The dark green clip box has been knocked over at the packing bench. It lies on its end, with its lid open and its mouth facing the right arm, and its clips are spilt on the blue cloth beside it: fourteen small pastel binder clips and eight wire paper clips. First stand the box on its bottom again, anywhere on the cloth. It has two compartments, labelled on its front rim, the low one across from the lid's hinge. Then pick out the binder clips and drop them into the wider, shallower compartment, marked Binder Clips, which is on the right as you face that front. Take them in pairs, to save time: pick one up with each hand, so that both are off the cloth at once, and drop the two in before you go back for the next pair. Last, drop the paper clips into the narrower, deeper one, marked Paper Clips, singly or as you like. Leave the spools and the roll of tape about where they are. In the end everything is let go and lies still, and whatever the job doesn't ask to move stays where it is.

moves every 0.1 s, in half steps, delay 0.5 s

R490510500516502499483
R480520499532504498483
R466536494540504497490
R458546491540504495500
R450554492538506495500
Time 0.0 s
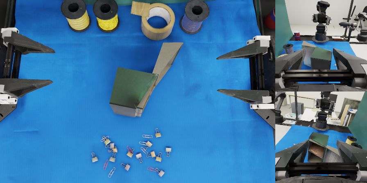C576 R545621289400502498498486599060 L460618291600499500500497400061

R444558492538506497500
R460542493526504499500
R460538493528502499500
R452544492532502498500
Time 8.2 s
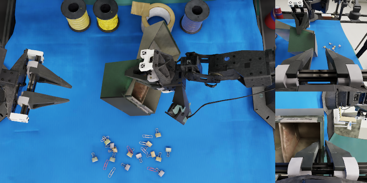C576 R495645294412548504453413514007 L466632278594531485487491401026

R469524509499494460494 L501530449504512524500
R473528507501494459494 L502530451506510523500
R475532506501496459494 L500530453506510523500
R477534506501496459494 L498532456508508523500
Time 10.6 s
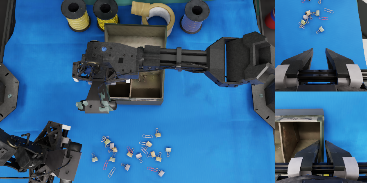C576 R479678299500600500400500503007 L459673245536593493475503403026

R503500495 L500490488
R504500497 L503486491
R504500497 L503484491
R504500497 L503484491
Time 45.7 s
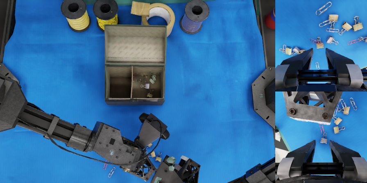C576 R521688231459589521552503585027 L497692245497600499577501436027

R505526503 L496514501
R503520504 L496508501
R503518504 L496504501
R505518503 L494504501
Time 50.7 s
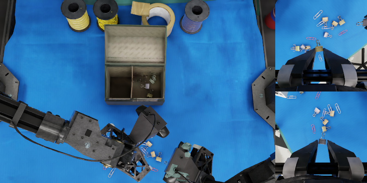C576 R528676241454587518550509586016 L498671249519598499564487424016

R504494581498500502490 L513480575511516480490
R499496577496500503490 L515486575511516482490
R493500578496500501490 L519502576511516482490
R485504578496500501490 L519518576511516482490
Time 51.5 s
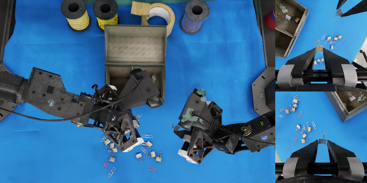C576 R530666265447584514548516586016 L502655269543590501543480412016

R474514551492500503490 L508552537512516490490
R471516544492500503490 L505554530513516496490
R475518533494502501490 L500552522511510502490
R477520528492502503490 L497554517505504505490
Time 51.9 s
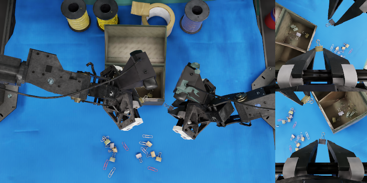C576 R525664278444582511545519587016 L506657281555583502532481407016

R477522522492498503490 L496554515501502506490
R483522521492500501490 L496550511501502506490
R485522521492502501490 L496548513501500506490
R487520517494502501490 L495548509501500508490
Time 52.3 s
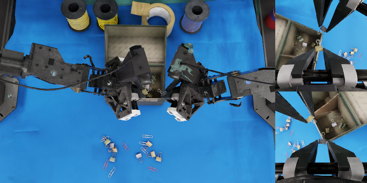C576 R521663288441580509544523587016 L508661287564577502522485403016

R488520512 L495544507501500508490
R490520512 L493544509501502508490
R488522512496502499490 L493544509501502506490
R490520510 L493542507499500506490
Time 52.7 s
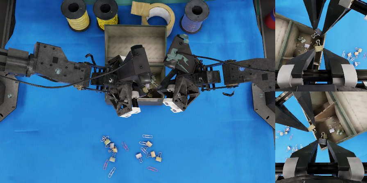C576 R518664292438579505542527587016 L509664288564577502520486403016

R492522512 L491542506499500506490
R492524514 L491542506501500506490
R494524511 L493540505501500506490
R495520507 L492538503501500508490
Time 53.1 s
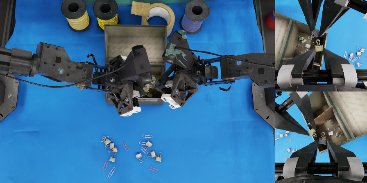C576 R517664294437578504541528587016 L509666289564577502520486403016

R494518503 L492534503499500508490
R496518501 L492534503499500508490
R496518503 L493532505499498506490
R496520503 L492532503501500506490
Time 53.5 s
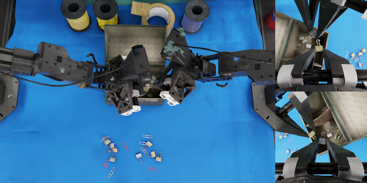C576 R516665296437578504541529586016 L509668290564577502520486403016

R496512501 L494522503
R498508500 L496514503
L498508502
L498504498
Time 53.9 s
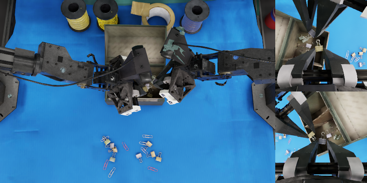C576 R516666296437578504541529586016 L509669290563578502520486403016

hold
hold
hold
hold
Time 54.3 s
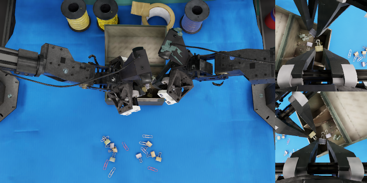C576 R515668297438578504542530586016 L509672291562579502520487403016

R502498500500500500514 L500498498500500500514
R502498498500500500512 L499496496500500500513
R507490491502498498509 L496490490495494505510
R511482484503498495500 L492482489490486510500
R520478466505496493500 L487476472482478513500
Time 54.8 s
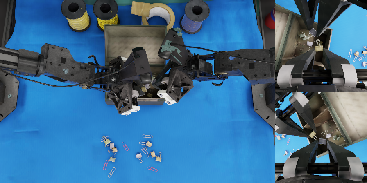C576 R515668297438578504542530586016 L508672291562579502520487403016

R527476447505492493500 L483472458480472516500
R530482428507490493500 L478474443478470516500
R535490419507492491500 L477476435480472516500
R527496443505494493500 L486478454489484508500
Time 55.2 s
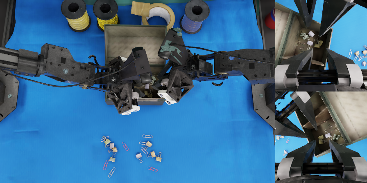C576 R516668297439579504543528586027 L508672291560580503523486404027

R522502441505492495500 L486480452491484508500
R524506437505494493500 L481484447487478508500
R521506435505494493500 L482484444489482508500
R518512430507492491500 L480488441489482508500
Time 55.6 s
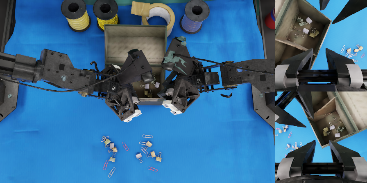C576 R520665289443582505543525587027 L503672284549587502542479412027

R512518427507494491500 L475494439490476510500
R507516436505494493500 L481494447492480510500
R502520433505494493500 L480500445492480510500
R498526431507496491500 L478510445490476512500
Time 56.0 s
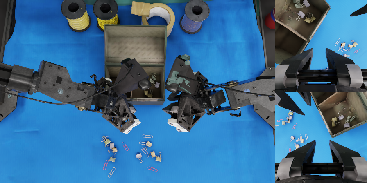C576 R524666277447584505541521589027 L498672275541591502556476421027

R499524437505494493500 L481512450492480512500
R495528436507494493500 L481516449492478514500
R491534437507494491500 L478522445491470516500
R489540435506494489500 L477526449489466520500
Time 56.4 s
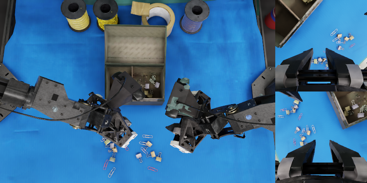C576 R525668267450586506540517590027 L493673267535594502567476430027

R488540443504494489500 L482526452491468520500
R494526467503496493500 L491514473494478513500
R496522476503496493500 L494514479496478513500
R496524478505494491500 L494518479495470515500
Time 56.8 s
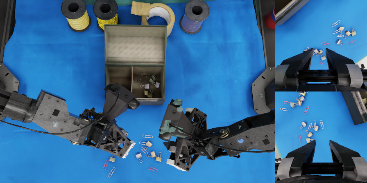C576 R523673257454589507539513591027 L489676259527596502579479443027

R499516482505496493500 L495512483496478513500
R501514482505494493500 L497510484496478513500
R503514483505494491500 L498510486496472515500
R502516486505492491500 L498512486497464517500
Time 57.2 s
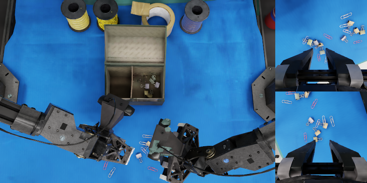C576 R521679249459591508537509592027 L486681253516599501591486460027

R504516487505492491500 L498510490496460515500
R505508491503494495500 L501504494499474508500
R505506493501496496500 L503502495499474504500
R503508493502494498500 L504506497499466504500
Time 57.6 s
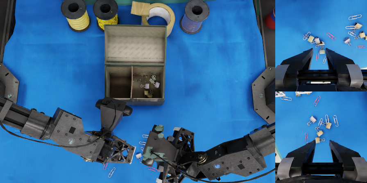C576 R520683247463592509536505593027 L484684251508600500596492474027

R503512493504494497500 L504510497498464502500
R503512493504494499500 L502510498500470502500
R503506495 L504506497500480500500
R503502495 L502502500500488500500
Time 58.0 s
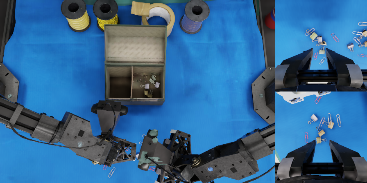C576 R519686245467594509533502595027 L483687249501600500600499493027

R505498495
R505498495
R505496495
R505498495
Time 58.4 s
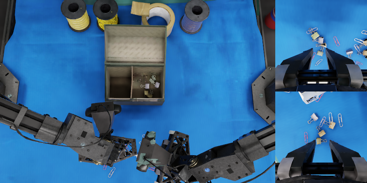C576 R519688245468594510531501595027 L483689249500600500599500512027

R506498497
R504498497
hold
hold
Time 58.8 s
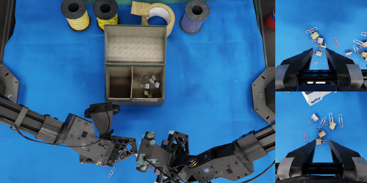C576 R519688245468594510530500595027 L484689249500600500599500515027

hold
hold
hold
hold
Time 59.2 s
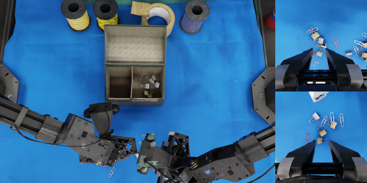C576 R519688244468594510529500596027 L483689249500600500599500515027

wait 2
L503492491500506500500
L501484482500510500500
L502488477500516500500
L499498474500520500500
L498506478500516502500
L499508482500516500500
L499508484500518500500
L500508486500516500500
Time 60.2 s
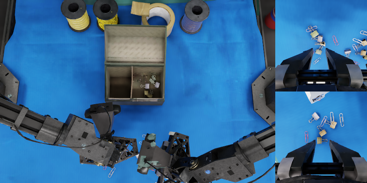C576 R520688244468594510529500596027 L484687248500600500599500513027

L499508484500516500500
L500508486500516500500
L500506488500512500500
L501504492500508500500
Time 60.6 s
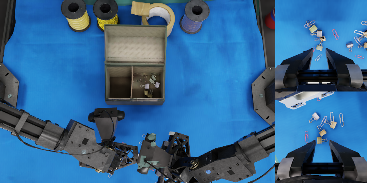C576 R520688244468594510529500596027 L484688245499600500600501504027

L499502494
L499502494
L499504496
L499502494
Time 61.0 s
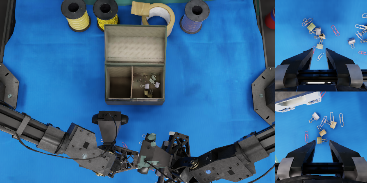C576 R520688244468594510529500596027 L484689243499600500600501495027

L499502496
hold
hold
hold
hold
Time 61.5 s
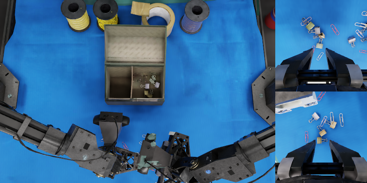C576 R520688244468594510529500596027 L485689243499600500600501494027

R500500500500498500514 L500502498500514500500
R502502500500500500514 L500504500500528500500
R500500500500500500508 L500506500500534500500
L502506498500536500500
R502508500500500498500 L502506498500536500500
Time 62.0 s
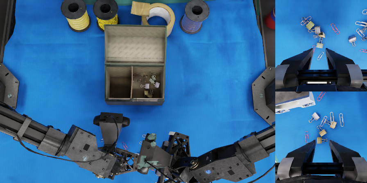C576 R520688244468594510529500596027 L484689242499600500600501493027

R504514497497500496500 L502506498500536500500
R504520497 L502508498500522500500
R502526502 L502512500500508500500
R503526504503500495500 L500512500
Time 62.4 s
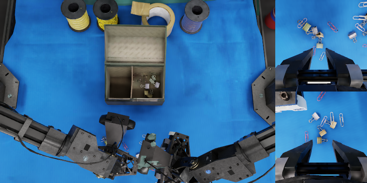C576 R520688244468594510529500596040 L485690242499600500597501476027

R503530506503500495500 L500512500
R503530506 L498514500
R501530504 L498516500
R503530504 L498518502
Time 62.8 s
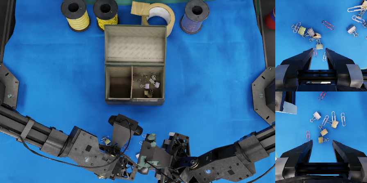C576 R520688244467594508529502596040 L485691242498600500591502459027

R503524504 L496512503
R503520506 L494508503
R503516506 L494504501
R503516506 L494504503
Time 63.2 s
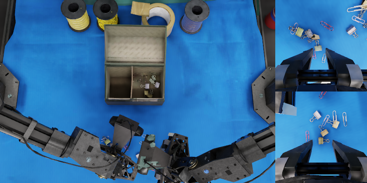C576 R520691243468594508528501596040 L485693242499600500591501459027

R503516506 L494504503
R501512504 L494504503
R500508502 L494504503
L496502503
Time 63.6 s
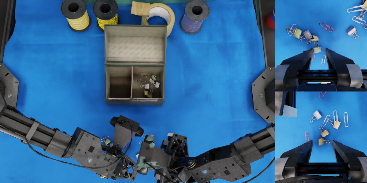C576 R520692243468594508528501596040 L486694241499600500591501459027

L496502501
hold
hold
R500500502502502498467 L498500500500500502482
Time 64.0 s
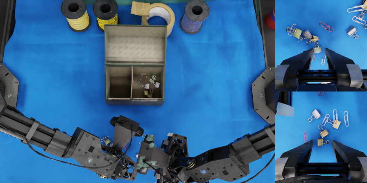C576 R520694244469595509528500596040 L486695242499600500591501459027

R500500502502502498467 L498500500500500502482
R500502502502500500480 L500500500500500502489
R500502500500500500483 L500500500500500500493
R500502500500500500483 L502500500500500500493
R500500500500500500483 L502500500500500500493
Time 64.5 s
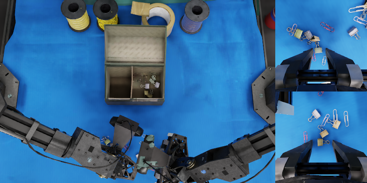C576 R520694244469595509528500596028 L485695242499600500591501459020

R503486504 L502484502500502498490
R503468508500500502490 L503468504501502494490
R512446522499500506490 L507442517502506486490
R516424532496498515490 L511418529500510476490
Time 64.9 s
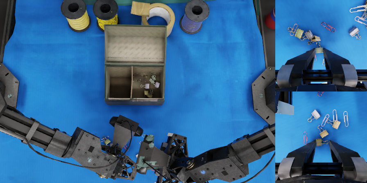C576 R520694244469595510529500596026 L485695242498600500591502459016

R517410554497498519490 L519408550501510469490
R518408570495498519490 L526406567500510467490
R513414587495498519490 L535412585501510469490
R511422598497498519490 L541418596503508469490
R500436593497500517490 L542434592503506471490
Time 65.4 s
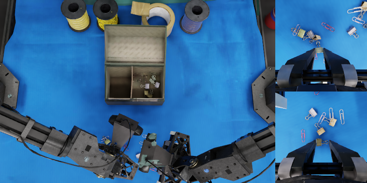C576 R522691246469594510529499596026 L485690243501600501590499456016

R492448585496500515490 L541448584504506475490
R490458573498500513490 L537460573502506479490
R484464572496500513490 L539468572502506477490
R480468571496500513490 L544470576504506475490
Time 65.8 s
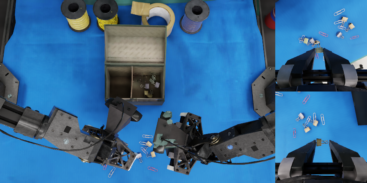C576 R525677258460591508527503596026 L489676253518598501585485449016

R480474562496500513490 L536476567502506477490
R478480559496500515490 L536482567504506477490
R475482553496500515490 L537486563504506475490
R482486538498500513490 L528488546502504479490
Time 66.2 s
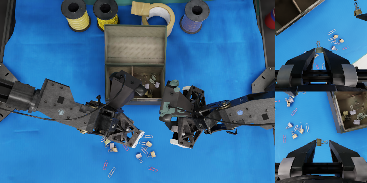C576 R524670273453588507527506596026 L496669267531595501580475445016

R484488535498500513490 L524492543504504477490
R483492529498498514490 L521494537506508475490
R486492525498500513490 L517492529504506479490
R488494522498500511490 L516492532505506481490
